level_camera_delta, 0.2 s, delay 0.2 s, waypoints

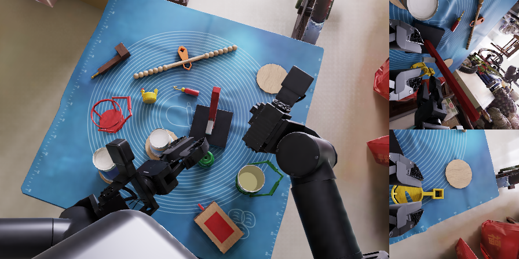R 203 864 282, 27 88 38, 81 0 -59, 29. L 2 821 206, 62 38 69, 68 -70 -23, 31. Camera 941, 0 96 28, 100 0 0

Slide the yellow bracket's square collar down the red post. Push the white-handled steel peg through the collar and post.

R503511505500500500499 L506506507500500500499
